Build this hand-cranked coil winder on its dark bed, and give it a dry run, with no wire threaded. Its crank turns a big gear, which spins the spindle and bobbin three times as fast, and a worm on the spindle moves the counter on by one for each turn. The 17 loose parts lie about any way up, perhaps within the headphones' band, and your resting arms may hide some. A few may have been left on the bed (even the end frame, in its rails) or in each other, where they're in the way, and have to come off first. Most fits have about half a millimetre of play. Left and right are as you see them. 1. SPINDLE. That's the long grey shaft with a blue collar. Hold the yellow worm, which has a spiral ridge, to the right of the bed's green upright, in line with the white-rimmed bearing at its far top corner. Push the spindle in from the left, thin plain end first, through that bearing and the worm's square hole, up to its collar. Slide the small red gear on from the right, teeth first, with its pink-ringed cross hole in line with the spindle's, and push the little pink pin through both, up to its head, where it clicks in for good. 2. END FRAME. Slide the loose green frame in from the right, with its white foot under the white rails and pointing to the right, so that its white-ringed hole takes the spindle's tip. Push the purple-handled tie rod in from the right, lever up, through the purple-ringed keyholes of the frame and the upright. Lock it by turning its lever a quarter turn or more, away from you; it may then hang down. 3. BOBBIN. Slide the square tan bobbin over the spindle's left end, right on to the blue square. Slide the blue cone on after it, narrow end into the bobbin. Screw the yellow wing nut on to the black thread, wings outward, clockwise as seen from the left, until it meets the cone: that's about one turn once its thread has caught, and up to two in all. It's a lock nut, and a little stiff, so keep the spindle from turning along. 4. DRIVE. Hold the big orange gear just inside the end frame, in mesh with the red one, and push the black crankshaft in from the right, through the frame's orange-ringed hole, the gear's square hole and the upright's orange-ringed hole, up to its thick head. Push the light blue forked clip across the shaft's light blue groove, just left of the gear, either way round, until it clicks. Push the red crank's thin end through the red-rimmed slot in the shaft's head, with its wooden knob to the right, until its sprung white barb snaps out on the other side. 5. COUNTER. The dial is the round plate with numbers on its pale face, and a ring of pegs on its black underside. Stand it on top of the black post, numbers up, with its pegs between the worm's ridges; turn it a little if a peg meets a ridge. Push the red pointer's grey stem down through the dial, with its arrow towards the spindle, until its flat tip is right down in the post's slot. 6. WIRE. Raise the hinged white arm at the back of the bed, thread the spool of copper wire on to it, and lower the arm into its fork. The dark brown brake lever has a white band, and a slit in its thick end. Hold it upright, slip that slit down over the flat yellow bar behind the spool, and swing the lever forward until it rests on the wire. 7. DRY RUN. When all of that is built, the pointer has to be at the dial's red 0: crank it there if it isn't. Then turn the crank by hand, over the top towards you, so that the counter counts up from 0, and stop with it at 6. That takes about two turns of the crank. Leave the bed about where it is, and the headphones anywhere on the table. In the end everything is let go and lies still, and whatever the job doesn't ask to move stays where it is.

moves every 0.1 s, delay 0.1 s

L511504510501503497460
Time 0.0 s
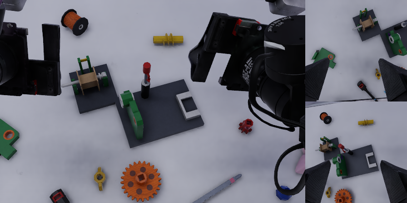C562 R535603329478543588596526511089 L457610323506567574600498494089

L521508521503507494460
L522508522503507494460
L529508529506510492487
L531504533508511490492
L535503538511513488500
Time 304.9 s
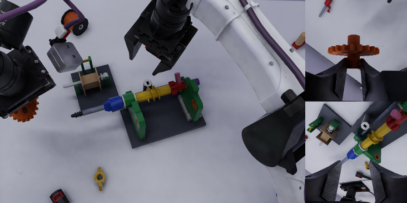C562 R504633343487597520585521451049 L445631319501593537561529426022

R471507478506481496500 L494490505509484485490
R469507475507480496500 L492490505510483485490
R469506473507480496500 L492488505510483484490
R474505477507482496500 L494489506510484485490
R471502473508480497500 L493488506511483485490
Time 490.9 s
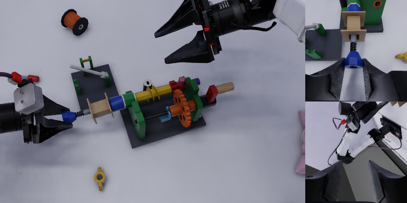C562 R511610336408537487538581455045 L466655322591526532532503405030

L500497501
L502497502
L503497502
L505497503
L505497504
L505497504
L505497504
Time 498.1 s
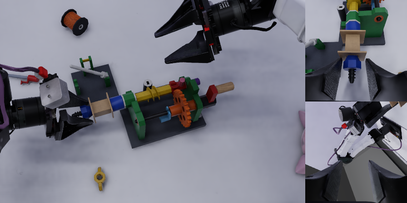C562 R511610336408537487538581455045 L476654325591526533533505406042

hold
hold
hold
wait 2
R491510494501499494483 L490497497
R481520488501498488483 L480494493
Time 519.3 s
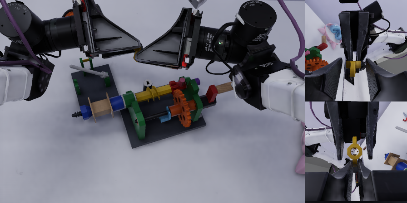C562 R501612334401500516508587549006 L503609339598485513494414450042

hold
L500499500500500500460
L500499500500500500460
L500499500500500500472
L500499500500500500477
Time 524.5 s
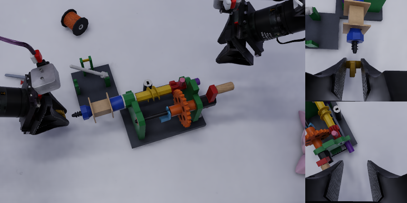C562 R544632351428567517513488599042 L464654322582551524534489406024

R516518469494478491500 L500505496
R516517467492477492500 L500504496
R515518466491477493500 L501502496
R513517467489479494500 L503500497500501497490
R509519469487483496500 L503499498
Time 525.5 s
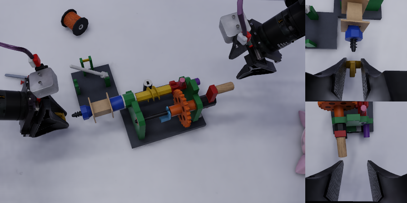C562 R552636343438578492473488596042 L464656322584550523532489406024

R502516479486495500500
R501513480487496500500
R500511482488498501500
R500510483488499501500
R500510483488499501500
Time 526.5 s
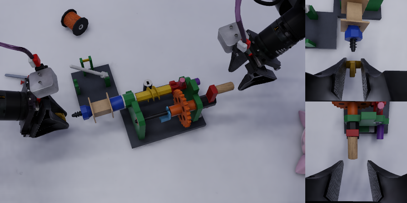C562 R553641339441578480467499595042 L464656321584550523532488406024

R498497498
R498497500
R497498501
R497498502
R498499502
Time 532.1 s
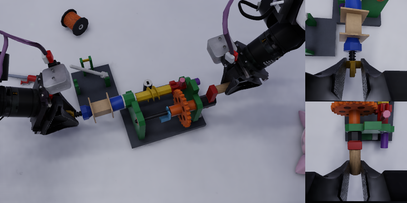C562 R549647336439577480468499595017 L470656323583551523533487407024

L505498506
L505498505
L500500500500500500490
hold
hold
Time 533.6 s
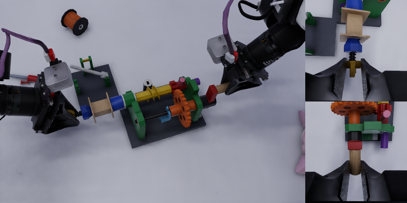C562 R549647336439577480468500595017 L470656323583552522534485407024

L502498503
L501498503
L501498503
L501498503
L500498503
L500498503
L500498503
L500498503
L499498502
L499498502
L498498502
L500500500500500500490
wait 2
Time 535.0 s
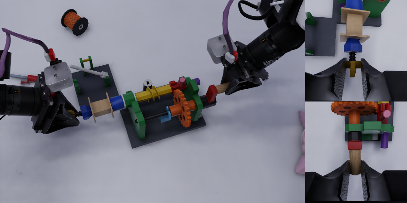C562 R549647336439577480468500595017 L470656323583552522534485407024

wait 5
L499500501
hold
L498499501
L498499501
L498499501
hold
L498498500
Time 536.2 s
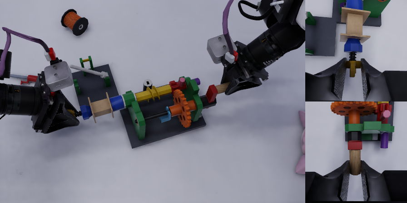C562 R549647336439577480468500595017 L470656323583552522534484407024

L498498500
L500499499
L501499500
L502499501
L504499501
L503499502
L502499502
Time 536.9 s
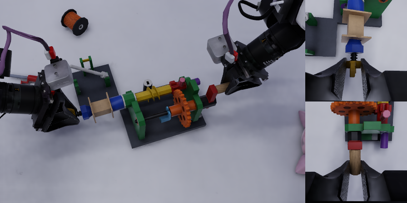C562 R549647336439577480468499595017 L470656324583552522534484407024

L502499502
L502499502
L502499502
L503499503
L504499503
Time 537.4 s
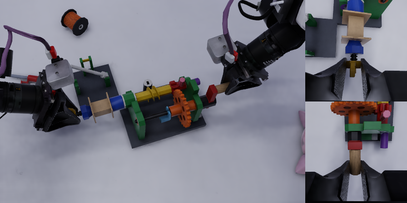C562 R549647336439577480468499595017 L470656324583552521534484407024

L503499503
L500500500500500500490
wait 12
L501500500
hold
hold
hold
hold
hold
hold
hold
hold
hold
hold
hold
R501501497
R502501494 L500500500
R503501493
R504502490 L499500500
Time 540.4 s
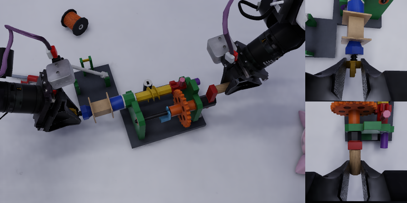C562 R549647336439577480468499595017 L470656324583552522534484408024

R504503489
R504503489
R504504489
R504505488
R504505487
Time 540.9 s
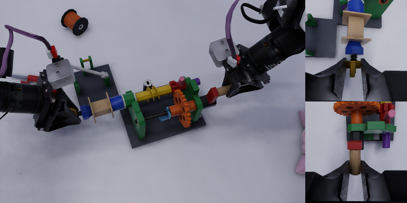C562 R549647335438576481469498595017 L470656324583552522534484408024

R504505488497500498490
R504505489496500498490
R504505489496500498490
R504505489496499498490
R504505489496499498490
R504505489496500498490 L500500500
R504505489496500498490
R504505489496500498490
R505505486493500497490
R506505483491500496490
R506505481490500495490
R507506478489500495490 L501500500
R508507476487500494490
R509507474487500494490
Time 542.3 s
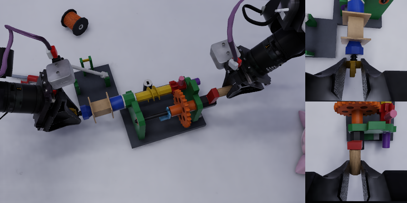C562 R550647334438576483469496595017 L470656324583552522534484407024

R510509473487500494490
R510511472488500494490
R511513471488499494490 L500499500
R511512471488499494490
R511512472488499494490
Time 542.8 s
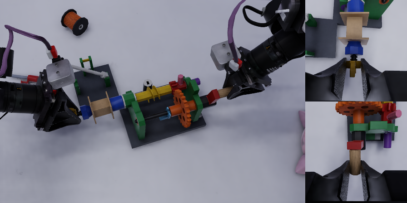C562 R550647333438576482469497595017 L470656324583552522534484407024

R509511475489499494490
R508509480491499495490 L499500499
R508509480491500495490
R508509480491499495490
R508509480491499495490
R508509480491499495490 L498500499
R508509480491499495490 L498500499
R508509480491500495490 L498500499
R508509480491500495490 L499500498
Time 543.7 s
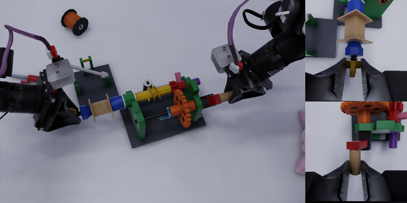C562 R550648332439576480469500595017 L470656324583552522534484407024

R508509480491499495490 L499500498
R507509481492499495490 L500500498
R506505486494499496490
R504502491496500497490
R503499494498500498490
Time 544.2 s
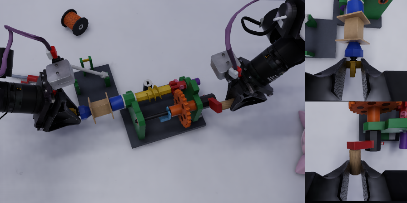C562 R552650328441577475469506595017 L470656324583552521534484407024

R502498495
R502498495
R501497496 L500500499
R501497496 L501500499
R501497497
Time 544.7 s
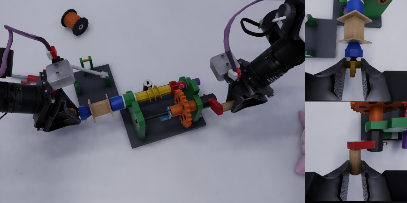C562 R552651327442577474468507595017 L470656324583552521534484407024

R501497497
R501497497 L501500500
R500497497
R500497497 L501500500
R500497498 L501500501
R500497498
R500498499 L501500501
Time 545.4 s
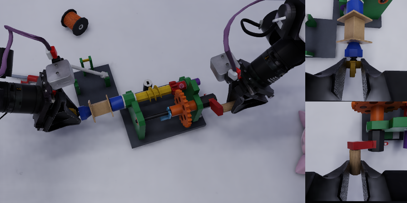C562 R552651327442577474469508595017 L470656324583552521534484407024

R500498499
R500498499
R500498499 L502500502
R500498499 L502500502
R500498499 L502500502
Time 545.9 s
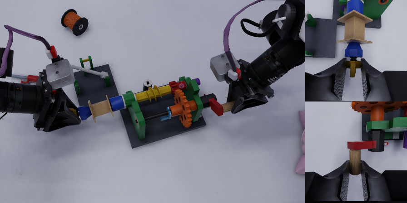C562 R552651327442577474469508595017 L470656324583552521534483408024

R500498499 L502500502
R500498499 L504500502
R500498499 L504500502
R500498499 L504500503
R500498499 L504500503
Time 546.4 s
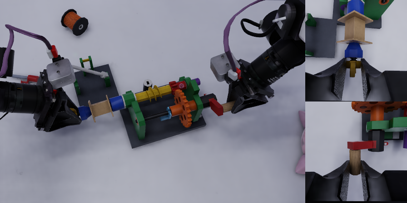C562 R552651327442577474469508595017 L471656324583552522535483408024

R500498499 L503500502
R500498499 L503500502
R500498499 L503500502
R500498499 L504500502
R500498499 L504500502
R500498499 L503500502
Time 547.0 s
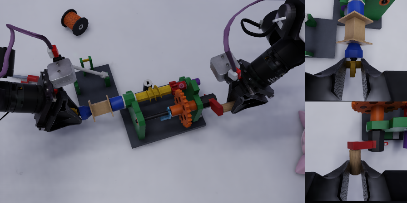C562 R552651327442577474469508595017 L471656324582552522535482408024

R500498499 L503500502
L503500502
L502500502
L502500502
L502499502
L502500501
R500501499501500501490 L502499501
R500504499502500501490 L502499502
R500506499503499502490 L502500501
R501508499503499502490 L501500501
R501511499502499502490 L502500501
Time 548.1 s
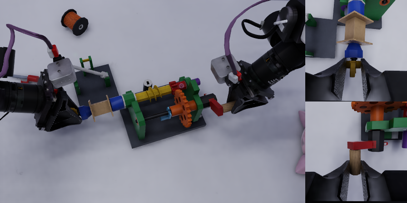C562 R552651327442578477469505595017 L471656324582552522536483408024

R500512498502499502490 L502499501
R500513499
R499512500502499503490
R499512501
R499511501
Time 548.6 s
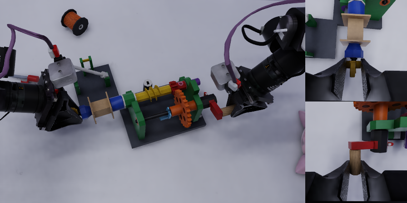C562 R552653326442578479469502595017 L471656324582552522535483408024

R499509501 L501499501
R499507502 L501500500
R499507502 L502499501
R499507502 L502500500
R499507502 L501500501
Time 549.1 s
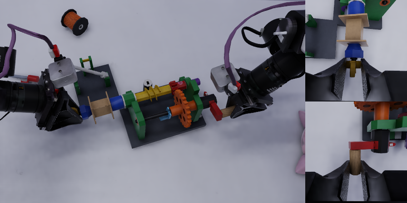C562 R553654325442578479468502595017 L471656324582552522535483408024

R499507502 L501499501
R499507502
R499506501 L501500500
R499506501
R499506501 L500499500
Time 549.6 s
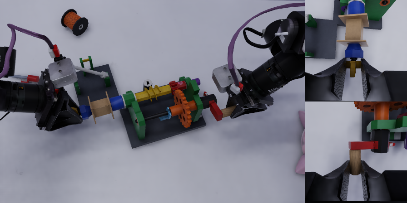C562 R553654326440577479468501595017 L471656324582552522535483408024

R499505501
R499504502
R499501502
R499500502 L500500500
R499499502 L501500500
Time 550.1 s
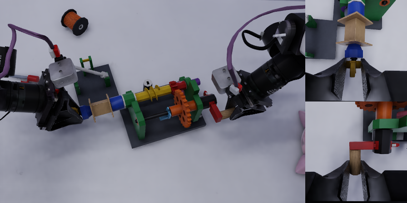C562 R553656325440577477468502595017 L471656325582552522535483408024

R499499502
R499499502
R500499503
R500499503
R500499503
R499499502
R499499502 L498500499
R500499502 L498500499
R500499503 L497500499500500499514
R500499503 L496500499
R500499502 L497500499
R500499502 L495502498498499501490
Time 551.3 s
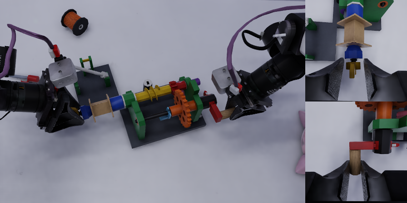C562 R553656325440577478468502595017 L472655325584550521533485407036

R500499502 L493504498498498502488
R499499502 L493504498497497502491
R499499502 L493505497497497502495
R500499502 L495505497497498502495
R500499502 L495505497497498502495
R500499502 L499504498497498502505
R499499502 L500504499497498502500
R500499502 L502504500497498502500
R500499502 L503504500497498502500
R500499502 L502504501498498502500
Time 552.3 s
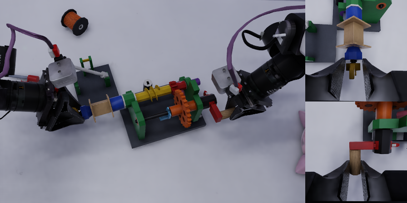C562 R553656325440577478468502595017 L472655325584550521532485406030

R500499502 L503504502498498502500
R500499502 L504504502498498502500
R500499502 L506504503498498502500
L506504503
R499499502 L505504502
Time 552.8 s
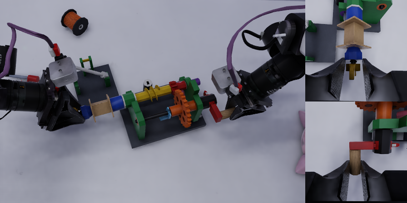C562 R553656325440577478468502595017 L473655325584550521533484407030

L504504502
L504504502
L503504502
L503504502
L502504502
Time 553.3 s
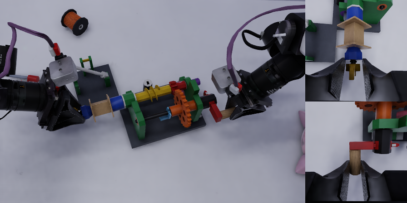C562 R553656325440577478468502595017 L473655325584550521534483407030

L501504501
L501504501
L501504501
R500503501 L501504501
R500506501 L500504501
R500508501 L500504501
R500511501501500500490 L500504501
R500514501 L500504501
R500515500 L499504500
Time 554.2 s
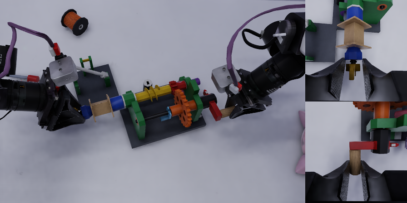C562 R553656326440577479468501595017 L473655325584550521534483407030

R500517500501500500490 L498504500
R499519502 L498504500
R499520503 L498504500
R499522504 L498504500
R498524506 L498504500
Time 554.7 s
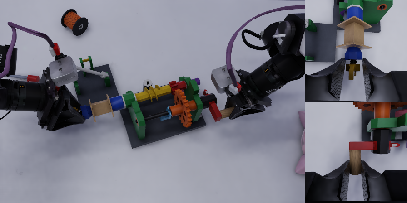C562 R553656326440577479468502595017 L473655325584550521534483407030

R498526507 L498504499
R497527509503499501490 L497503499
R500500500500500500490 L497503499
R500500500 L497503499
R500498500 L497503499
R500498502 L497503499
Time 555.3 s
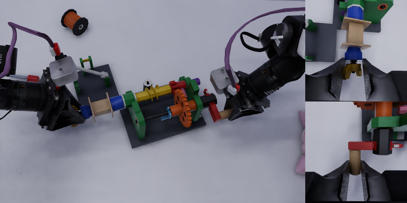C562 R552658326440577478469503595017 L473655325584551522534483408030

R500498502 L497503499
R500498502 L496504498502500502514
R500498502 L494505498503501502505
R500498502 L493505496504502501500
L495502495505503499495
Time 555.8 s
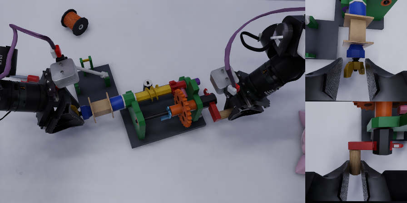C562 R552658326440577478469503595017 L471657325582553523535486407038

R500498501 L498499495504503498500
L499496497503502497500
L500493499503501496500
L500493499502501496500
L500493499502501496500
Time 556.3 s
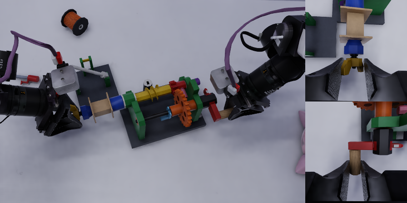C562 R552658326440577478469502595017 L470659324581555522533489406035

L501492500502501496500
L503491500502501496500
L504491500502501496500
L503492500502501497500
L503493500
